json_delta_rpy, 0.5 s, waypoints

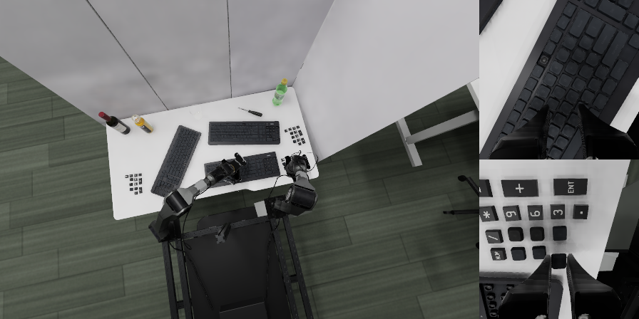R 175 -409 35, -3 0 -100, -99 -10 3, 16. L 239 -106 54, 10 -18 -98, -87 -50 0, 31. Camera 49 -102 1230, 20 -4 -98, -19 -98 0

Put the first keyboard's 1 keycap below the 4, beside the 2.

{"right": {"position": {"x": -2.0, "y": -1.4, "z": -8.7}, "rotation": {"roll": -0.3, "pitch": -0.1, "yaw": 0.7}, "grip": 0.12}, "left": {"position": {"x": -0.2, "y": 0.3, "z": -0.1}, "rotation": {"roll": 0.1, "pitch": 0.2, "yaw": 0.1}}}
